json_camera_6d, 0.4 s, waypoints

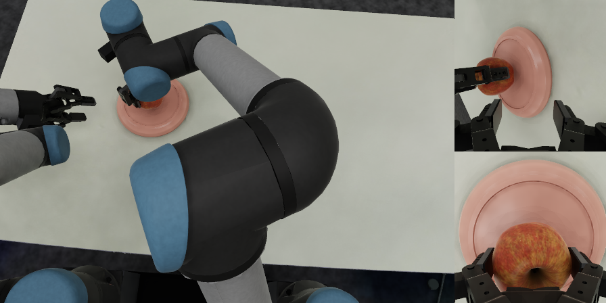R -206 -151 941, -2 36 93, 68 -68 28, 71. L -346 -102 865, 66 -6 75, -61 54 58, 52. Camera 890, 2 -36 -93
{"right": {"position": [-0.206, -0.151, 0.941], "rotation": [-0.731, -0.641, 0.235, 0.682, -0.676, 0.279], "gripper": 0.071}, "left": {"position": [-0.346, -0.102, 0.865], "rotation": [0.444, 0.837, -0.320, -0.608, 0.544, 0.578], "gripper": 0.052}}

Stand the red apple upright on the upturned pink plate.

{"right": {"position": [-0.206, -0.150, 0.941], "rotation": [-0.731, -0.641, 0.235, 0.682, -0.676, 0.279], "gripper": 0.085}, "left": {"position": [-0.346, -0.102, 0.865], "rotation": [0.444, 0.838, -0.318, -0.610, 0.542, 0.577], "gripper": 0.052}}
